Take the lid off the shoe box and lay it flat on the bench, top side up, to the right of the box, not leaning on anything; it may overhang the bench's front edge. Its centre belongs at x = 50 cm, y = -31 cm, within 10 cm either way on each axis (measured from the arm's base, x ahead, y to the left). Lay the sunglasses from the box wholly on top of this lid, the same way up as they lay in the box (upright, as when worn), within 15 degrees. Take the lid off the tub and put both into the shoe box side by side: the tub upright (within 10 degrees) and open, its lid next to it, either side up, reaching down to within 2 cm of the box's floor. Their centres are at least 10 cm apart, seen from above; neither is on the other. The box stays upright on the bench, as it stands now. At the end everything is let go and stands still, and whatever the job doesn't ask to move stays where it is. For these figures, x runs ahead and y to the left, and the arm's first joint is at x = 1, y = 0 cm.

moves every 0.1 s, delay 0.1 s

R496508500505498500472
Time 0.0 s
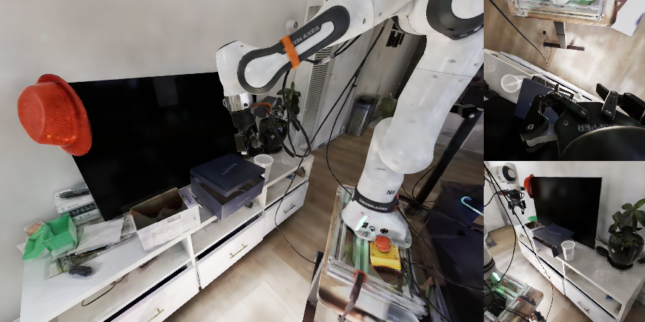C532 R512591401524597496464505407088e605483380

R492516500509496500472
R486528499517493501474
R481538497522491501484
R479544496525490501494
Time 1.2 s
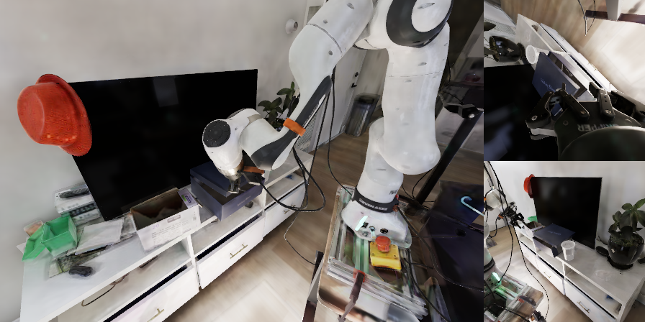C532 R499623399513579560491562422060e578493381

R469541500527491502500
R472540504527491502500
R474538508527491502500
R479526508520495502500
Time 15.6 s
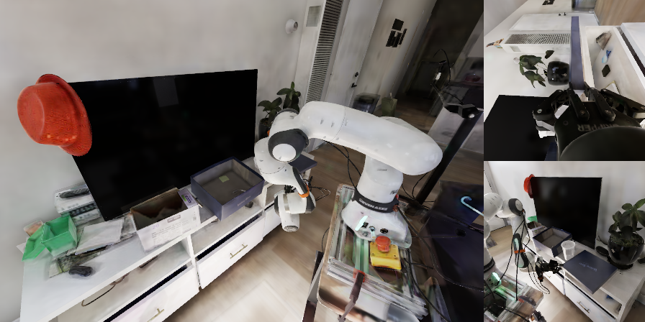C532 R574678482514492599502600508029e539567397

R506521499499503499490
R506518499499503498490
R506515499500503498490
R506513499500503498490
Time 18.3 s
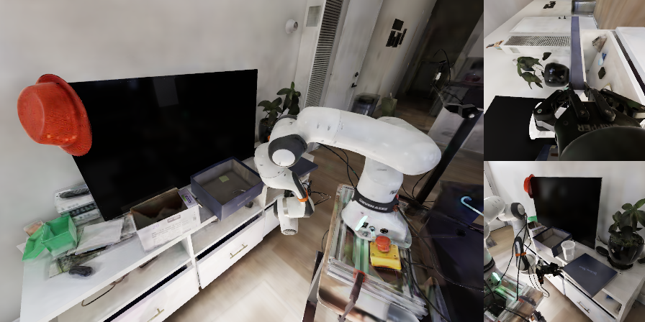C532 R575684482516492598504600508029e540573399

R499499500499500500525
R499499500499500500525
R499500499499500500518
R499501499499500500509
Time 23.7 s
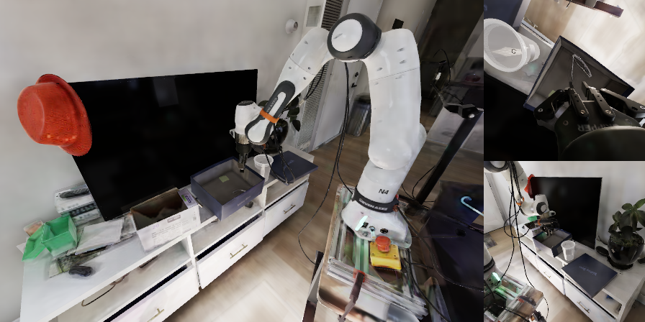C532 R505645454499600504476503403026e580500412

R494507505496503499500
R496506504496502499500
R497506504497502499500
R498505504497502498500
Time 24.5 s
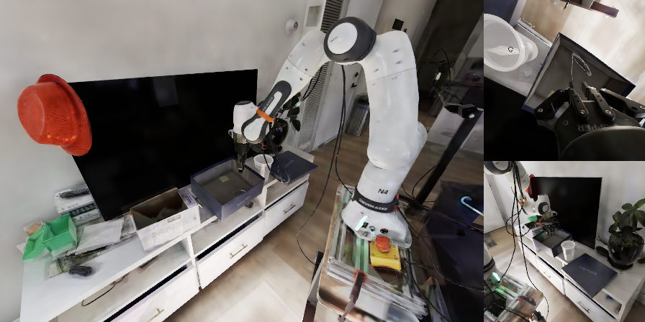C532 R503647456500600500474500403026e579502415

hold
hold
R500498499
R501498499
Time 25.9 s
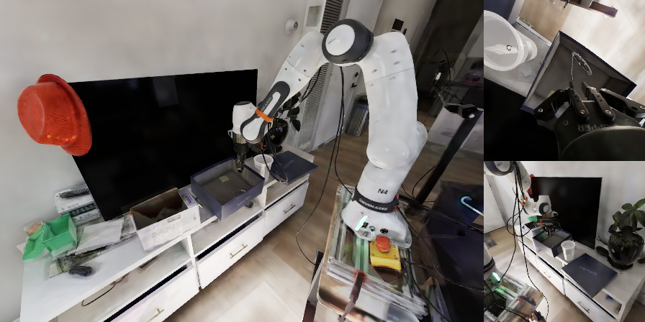C532 R503647456500600500474500404026e579503416

R502500499
R502500499
R502500499
hold
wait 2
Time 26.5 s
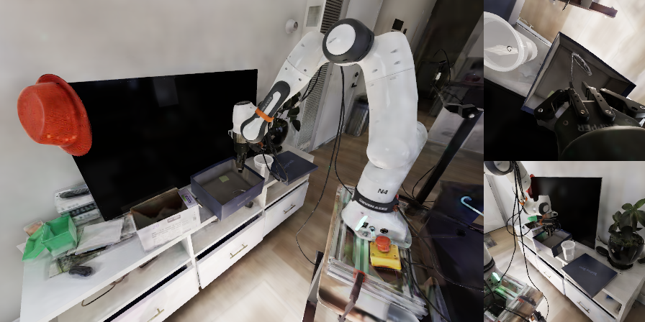C532 R503647455500600500474500403026e579503415

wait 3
R501512499500501500500
R504523499
R505537498501503500500
R504548498501504501500
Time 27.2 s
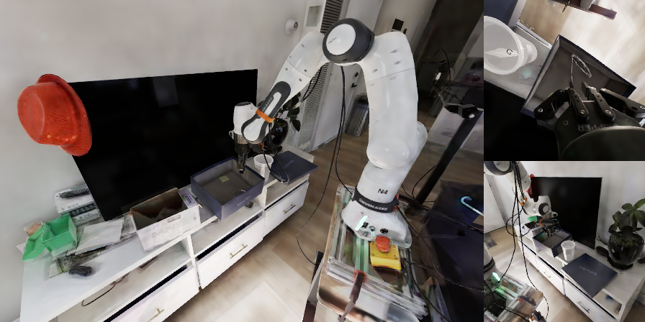C532 R506650455501600499473499404026e578504416

R501548498501504501500
R498551499502504501500
R496551500502503502500
R495548502503503502500
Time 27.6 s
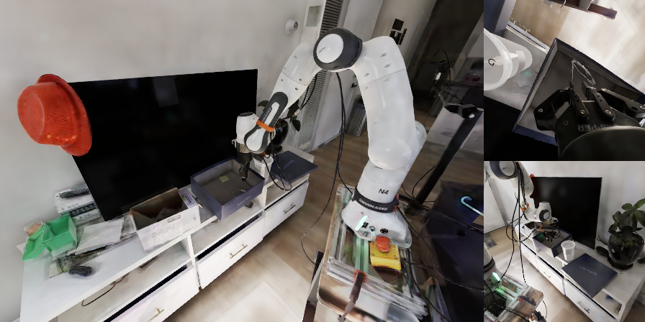C532 R509662453501600498471498404026e574509419

R493544503502502501500
R491539505502502501500
R488533506503502501500
R487529506503502502500
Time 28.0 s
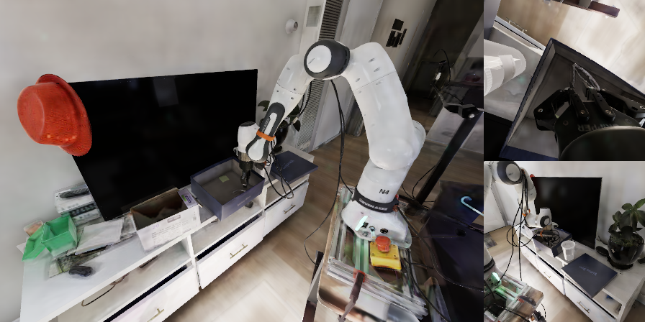C532 R510672453502600497470498405026e570515422

R488525505503501502500
R488523505503501502500
R489521505503501501500
R490520505502501501500
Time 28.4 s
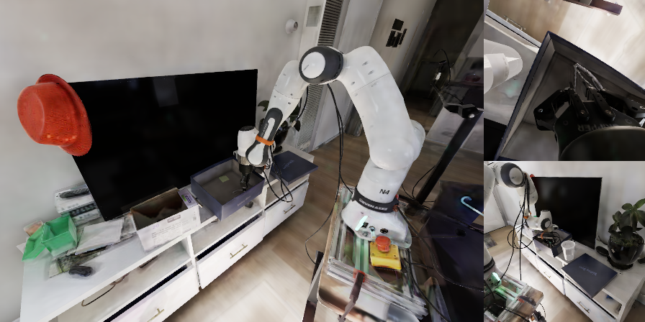C532 R510676453501600498470498405026e568518423

R489520504502502501500
R490520504502502502500
R490517504503501502500
R490514504503501502500
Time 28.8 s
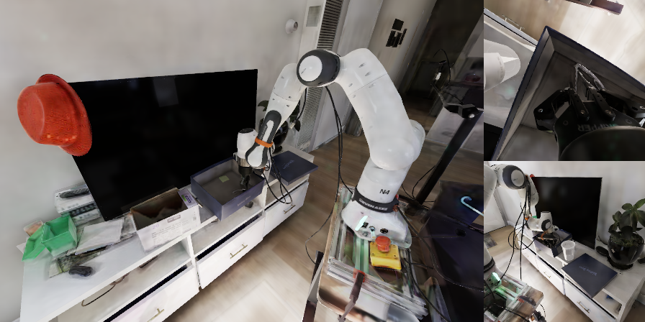C532 R510679453501600498470498405026e567520424

R490512504503501501500
R490510504502501501500
R491510504
R492510504
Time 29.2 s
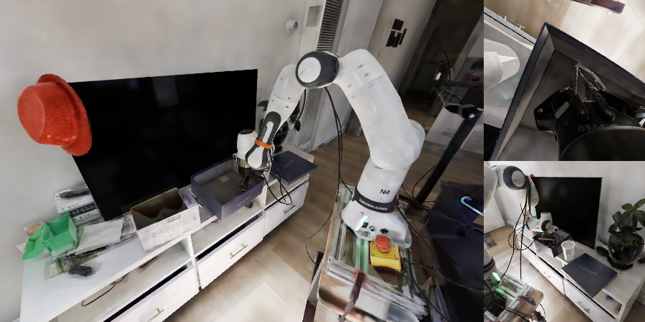C532 R509679453501600498470499405026e566521424

R493510503
R495508502
R496504501
R498501501
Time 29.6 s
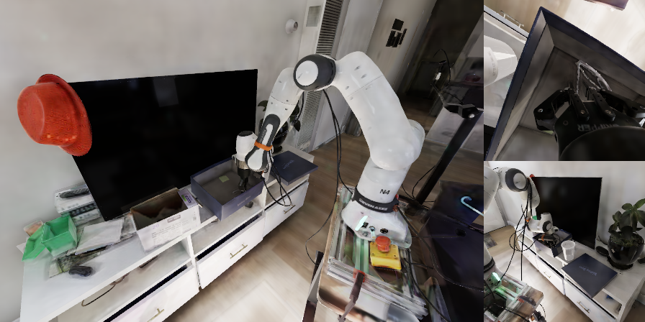C532 R507682454501600499469500405026e565523425

R499498500
R500497500
R501497500
R502497499
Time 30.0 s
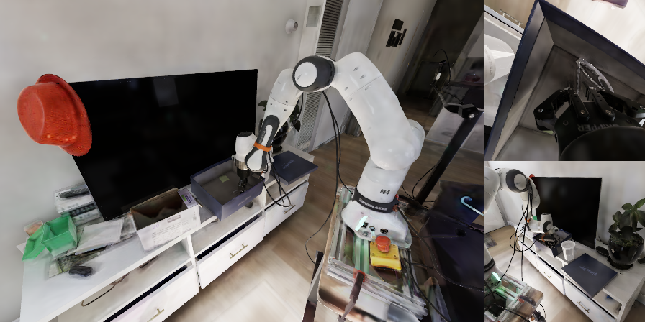C532 R507682454500600500469500405026e565524425

R502498499
R502498499
R502497499
R502498499
R502498499
R502498499
R502498499
R502498499
R502498499
R502499499
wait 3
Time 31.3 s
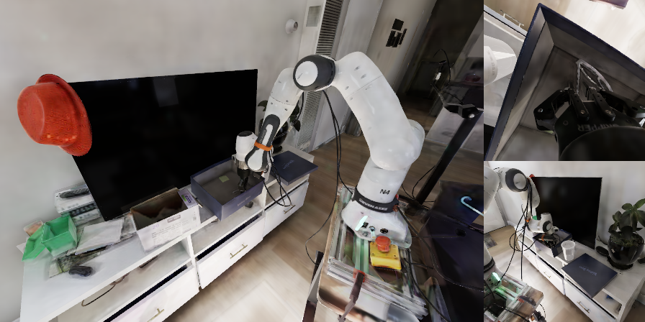C532 R507682454500600500469500405026e565523425

hold
hold
R499500500500500500474
R499500500500500500474
R499500500500500500476
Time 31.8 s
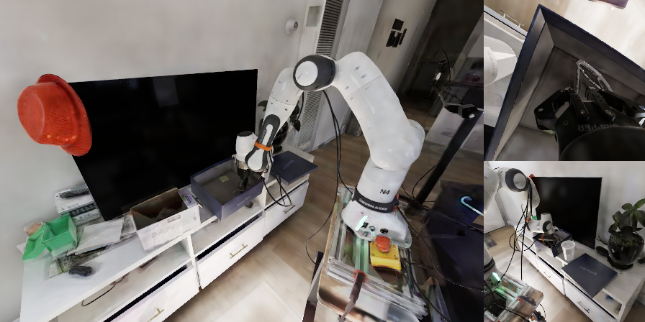C532 R507682454500600500469500405014e565523425

R499500500500500500486
hold
hold
hold
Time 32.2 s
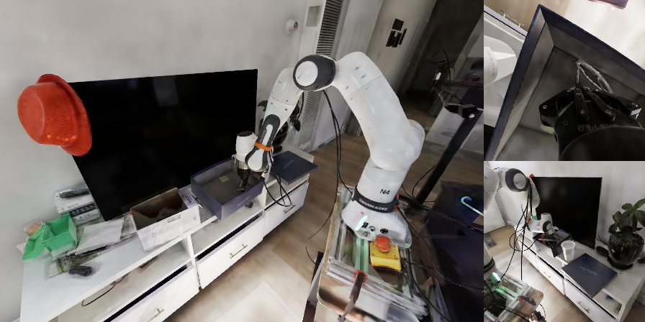C532 R507682454500600500469500405002e565523424

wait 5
R499494501
R498488502
R496476503
R496467502
R497461500
R498457498
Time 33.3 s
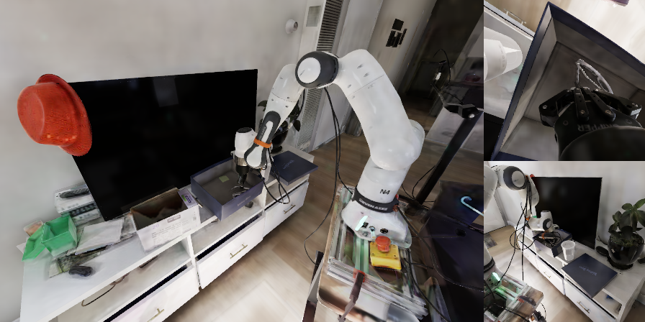C532 R504675457499600502470502405002e567519423

R502469496
R505481494497501499498
R508493493497501499498
R508500493496501499498
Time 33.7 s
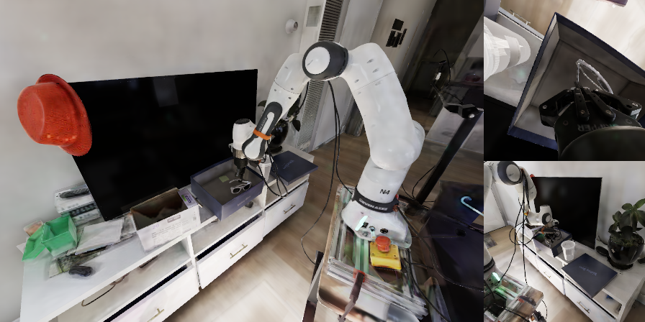C532 R503666457499600503469503405002e569514421

R507502494496501499498
R505501495497501499498
R503500496
R502499497
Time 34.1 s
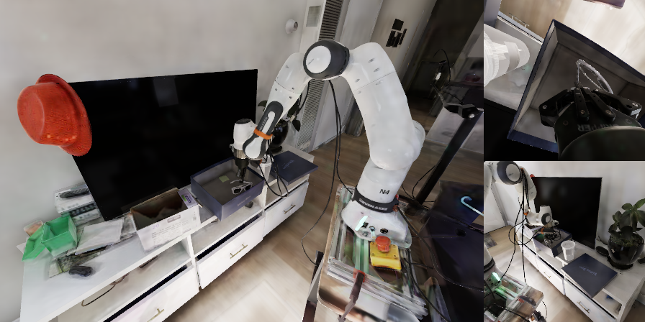C532 R504667456500600501468501405002e570514421

R500499498
hold
hold
hold
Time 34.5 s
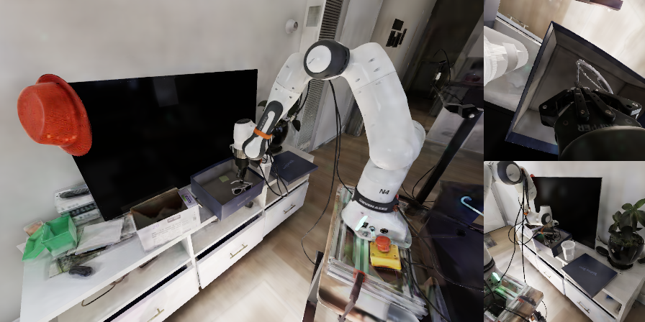C532 R504667455500600500468500405002e570514421

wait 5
R501489501
R502478502
R503459503
R504444503
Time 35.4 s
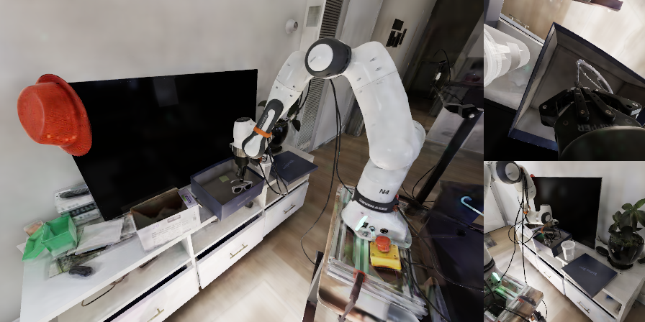C532 R504663456501600500469500405002e573511419

R510440508
R516441512
R526456519499500500498
R532470525
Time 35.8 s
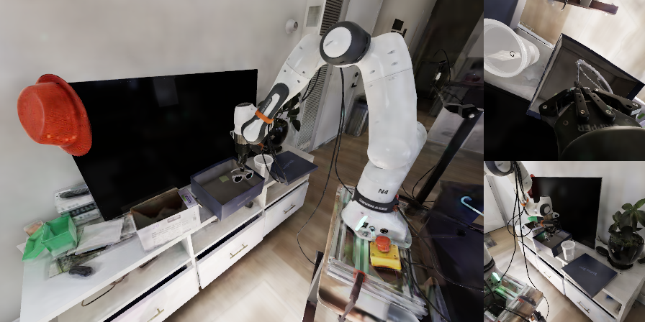C532 R507645460501600500469500405002e580502416

R531483526
R531493528499500499498
R529498529
R528500530
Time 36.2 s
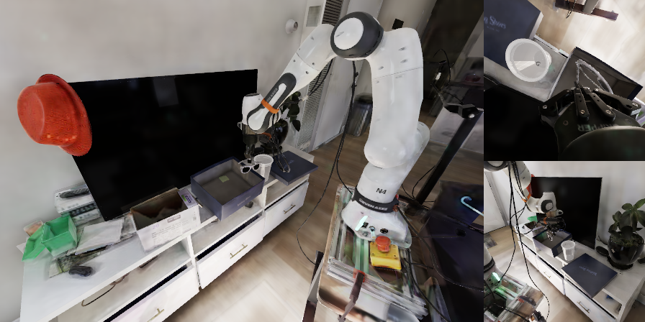C532 R517641469502600499469500405002e586499415

R529500533499500500498
R530499536
R531498539499500499498
R522498531
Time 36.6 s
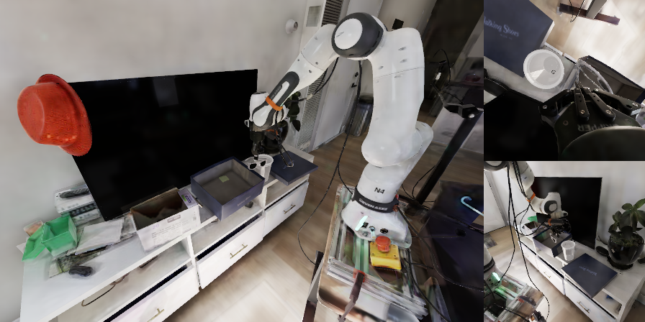C532 R527641478502600498469498405002e590498418

R521498532
R521499534
R523500537499500499498
R527501541
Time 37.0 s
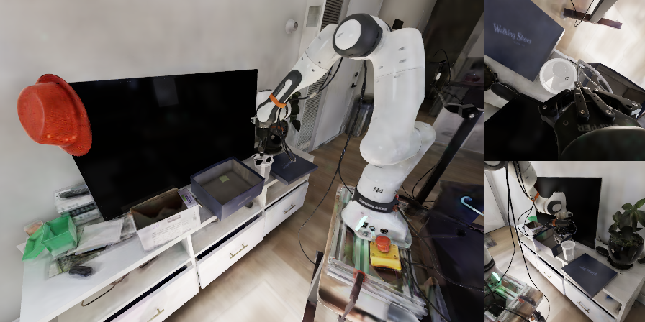C532 R535639486503600497469498405002e592499420

R527502544
R526504543
R526506544499500499498
R526507544
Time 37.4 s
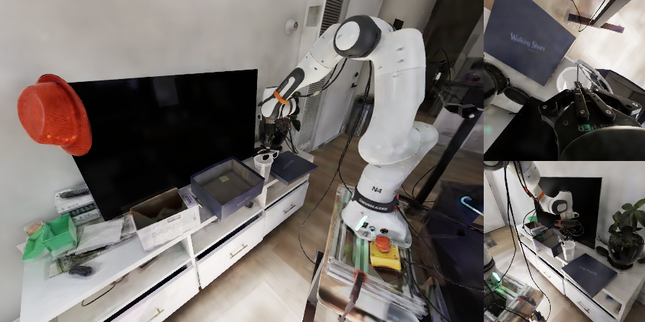C532 R545638496504600496469498405002e595499423

R526507545498500499498
R518507537
R519507538
R520507540
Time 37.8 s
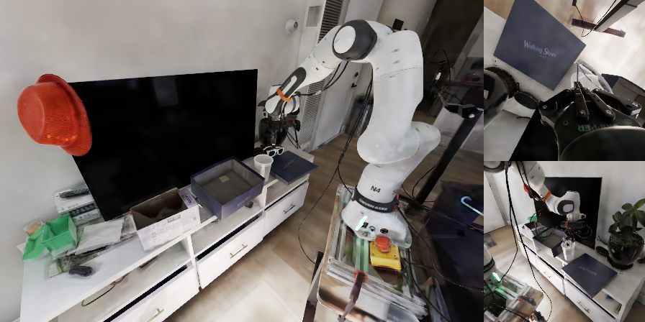C532 R554638505505600494469496405002e598501426

R523507542499501499498
R526508545
R528510547
R528512548499500499498
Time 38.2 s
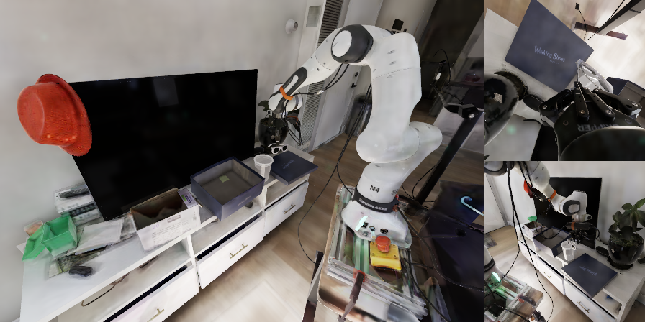C532 R562637515506600494469496405002e600504431

R526521546
R524529544
R515528534
R510538528
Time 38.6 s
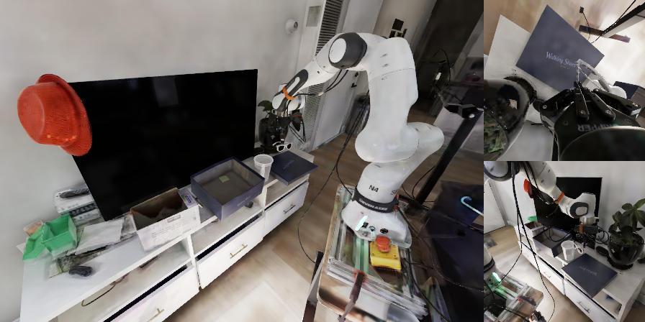C532 R571641524506600492469495405002e601509436

R506544524
R505547522
R505553523
R504554524
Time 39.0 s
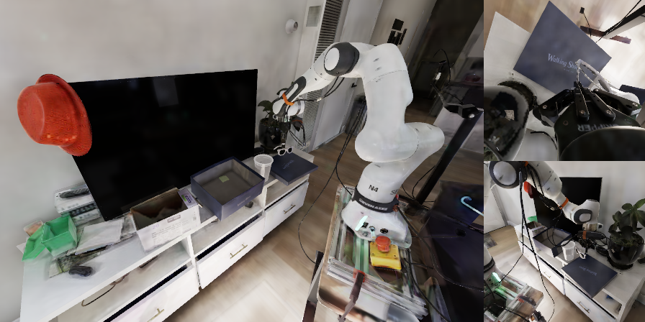C532 R573651526507599490469492405002e601516442

R504549523503500500498
R503545522503500500498
R502539521504500499498
R501534521504500499498
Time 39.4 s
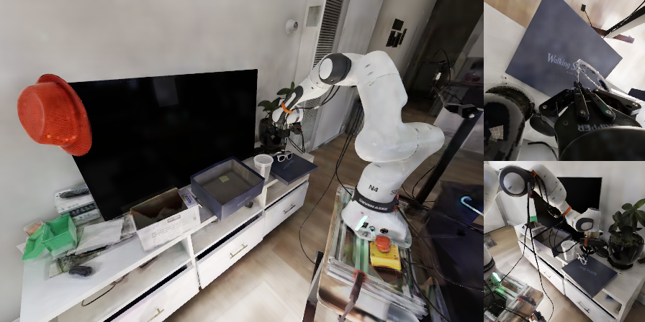C532 R574663527506599489469491405002e600524446

R501530519504500499498
R501524518504500499498
R501521517505500499498
R501520517505500499498
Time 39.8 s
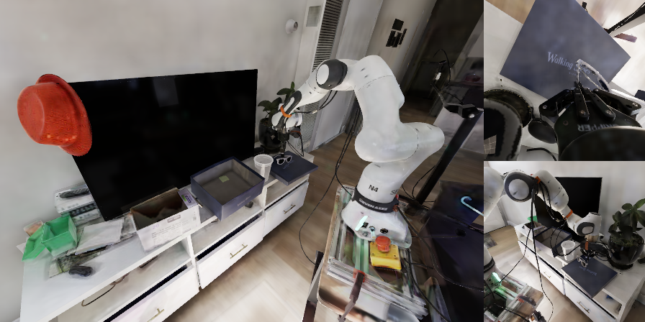C532 R574668528506599488468491406002e600528448

R501520516505499499498
R502521515504499499498
R502521515504499499498
R502520515504499499498
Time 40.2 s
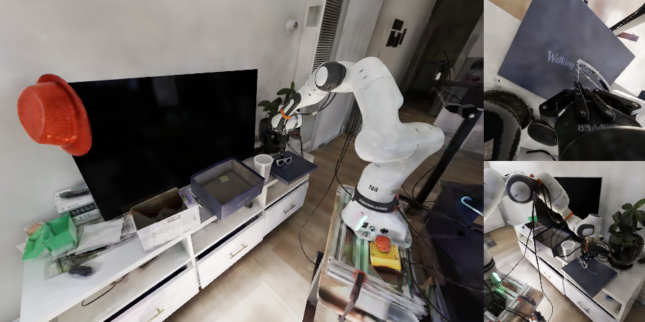C532 R574670529506599489468491406002e600530449

R502517515504500499498
R501515515505500499498
R501512515505500499498
R501511514504500499498
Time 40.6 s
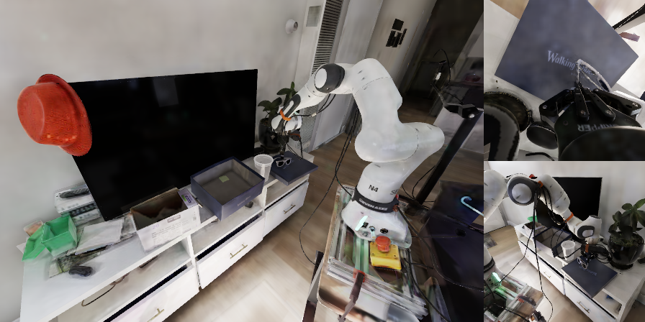C532 R574672529506599489468491406002e600531450

R502511513504500499498
R502511513504500499498
R502511511504499499498
R501508508503499498498
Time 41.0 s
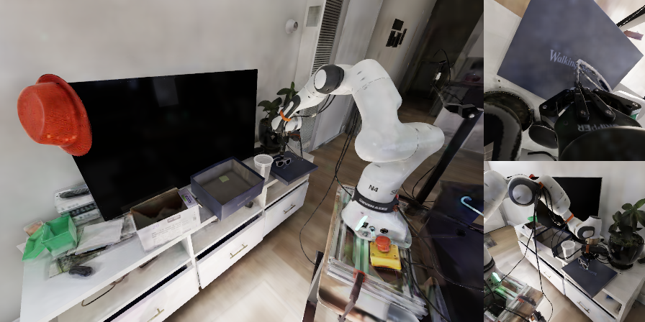C532 R575674531505599491468493405002e599532450

R500504505
R499500502
R499498501
R500497500
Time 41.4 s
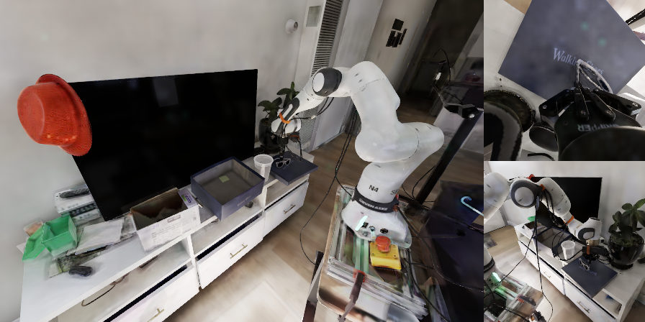C532 R574675533507600493470495405002e599534451

R502498499
R502498498
R502499498
R501499498
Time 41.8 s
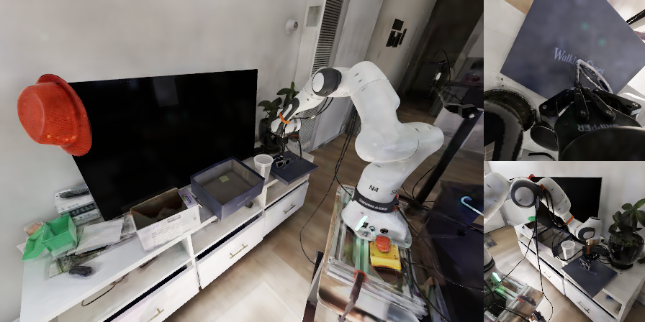C532 R574675533507600493469496405002e598534451

R500499497
R500499497
R500499497
R500499497
R500499497
R500499497
R500499497
R500498498
R500498498
R500498499
R500498499
hold
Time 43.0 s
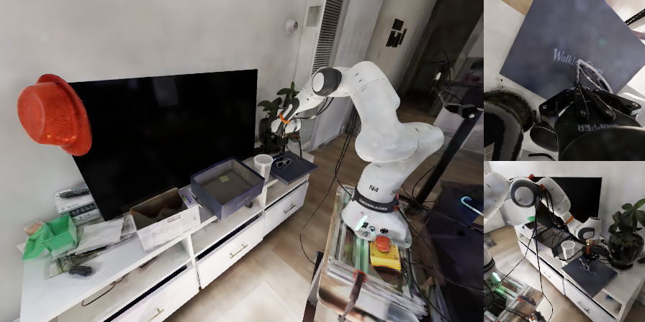C532 R575675532507599493469496405002e598534451

hold
hold
hold
hold
R500500500499500501524
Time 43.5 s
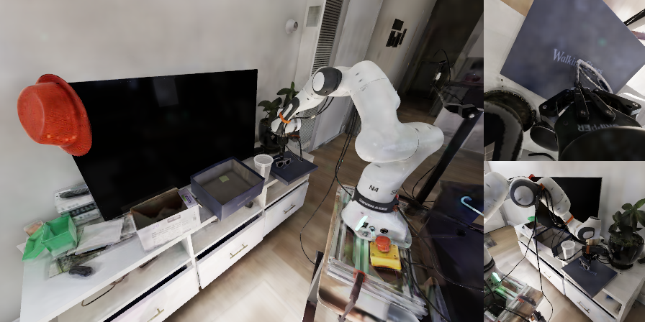C532 R575675532507599493469496405002e598534451

R500500500499500501524
R500500500499500501523
R500500500499500500513
hold
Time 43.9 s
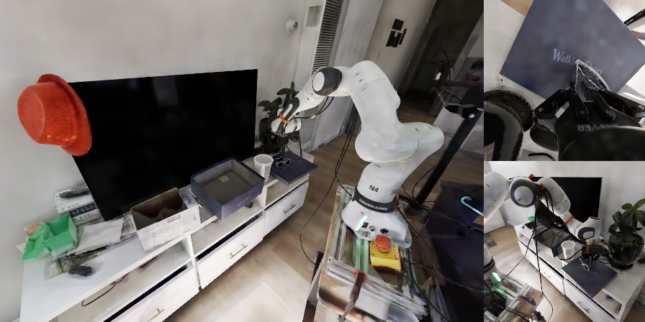C532 R575675532507599493469495405027e599534451

hold
hold
hold
hold
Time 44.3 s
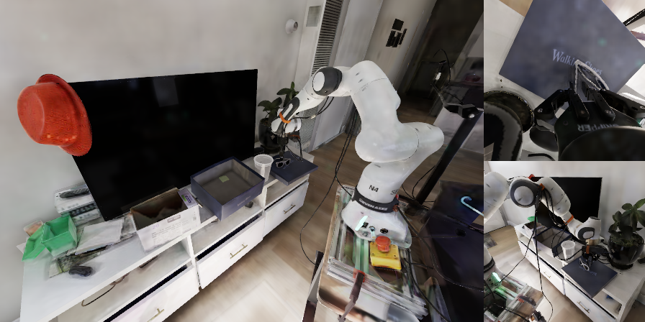C532 R575675532507599492469495405026e599534451

R499500502
R499500502
R499501502
R499492501
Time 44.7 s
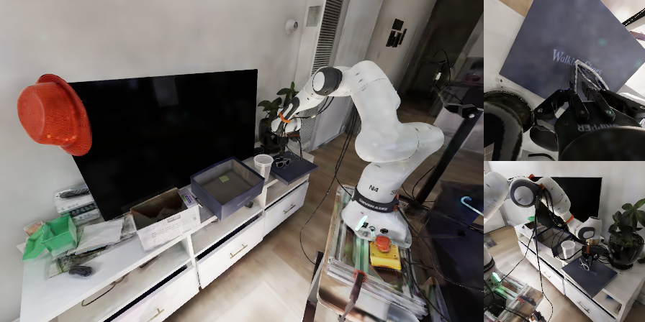C532 R575674532507599492469495405026e599533451

R499484500501501501500
R497469497501504501500
R496456493501507501500
R492443484501514501500
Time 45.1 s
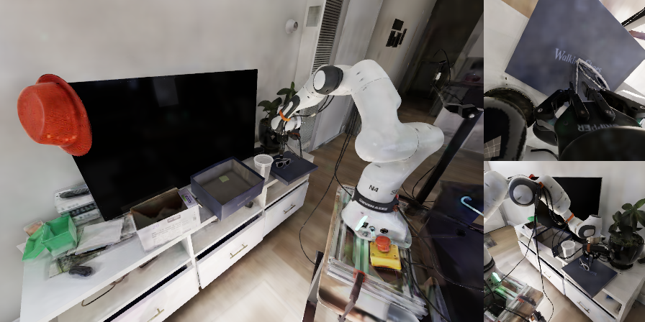C532 R574669534507600493467496406026e599530449

R488436476502519502500
R484438468502523502500
R482443462502525501500
R479457456502525501500
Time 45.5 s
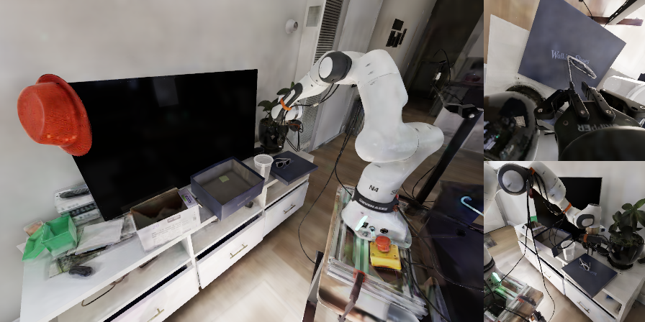C532 R569651531504600495450498413026e599518442

R477469452502525501500
R482482458502521501500
R482492459503520501500
R481498462504520501500
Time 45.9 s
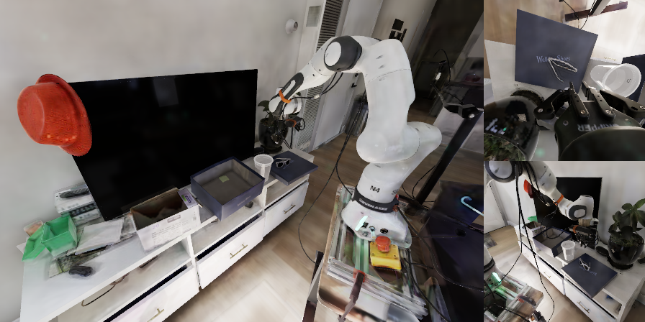C532 R561642519503600494434498425026e597509434

R480501464505520501500
R486501473504515501500
R488500477504513502500
R491499481504512502500
